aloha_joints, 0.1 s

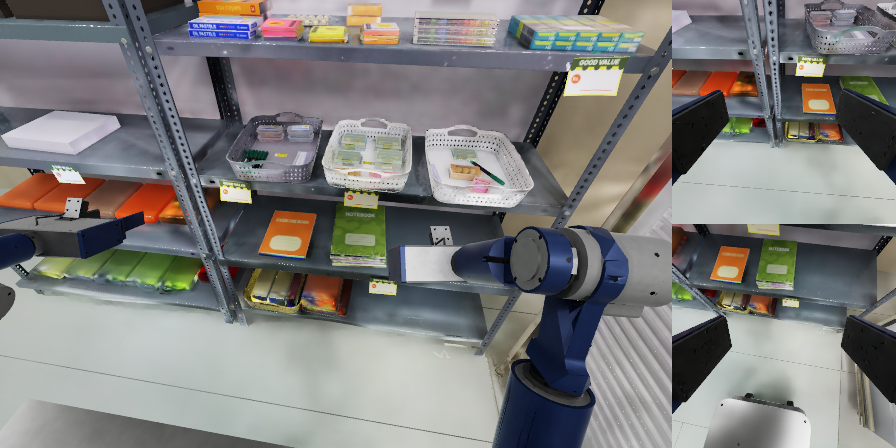R joints -73 127 61 -125 -39 111 -6, 494 -82 136, 64 11 -76, 17 -99 -1, 86. L joints -81 -61 80 -146 -15 76 -22, 534 527 129, 88 7 -47, 8 -100 0, 86. Torso joints 488. Base. Head 10 42. Camera 115 11 551, 74 11 -67, 15 -99 0
[-1.417, -1.066, 1.392, -2.549, -0.270, 1.325, -0.385, 1.00, -1.280, 2.211, 1.071, -2.173, -0.675, 1.929, -0.105, 1.00, 0.488, 0.000, 0.000, 0.000, 0.173, 0.730]

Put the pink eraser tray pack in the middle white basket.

[-1.417, -1.066, 1.392, -2.549, -0.270, 1.325, -0.385, 1.00, -1.280, 2.211, 1.071, -2.173, -0.676, 1.930, -0.105, 1.00, 0.488, 0.006, 0.000, -0.001, 0.174, 0.728]
